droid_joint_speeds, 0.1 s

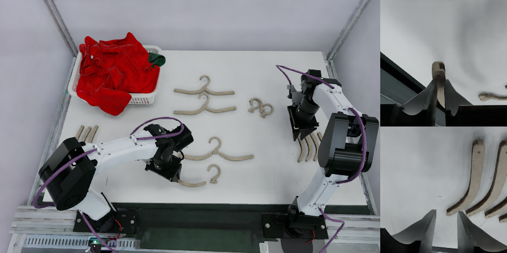R joints -6 105 78 -60 1 -12, 304 -351 60, 1 -2 -100, 10 -99 2, 25. L joints -50 88 54 -58 0 -114, 139 88 50, -3 1 -100, 90 -44 -4, 11. Camera -156 15 947, 48 2 -87, 3 -100 -1

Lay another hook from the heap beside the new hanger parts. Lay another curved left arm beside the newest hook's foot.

[-0.08, 0.09, 0.09, -0.01, 0.01, -0.17, 0.74, 0.00, 0.01, 0.00, -0.01, 0.01, 0.04, 1.00]
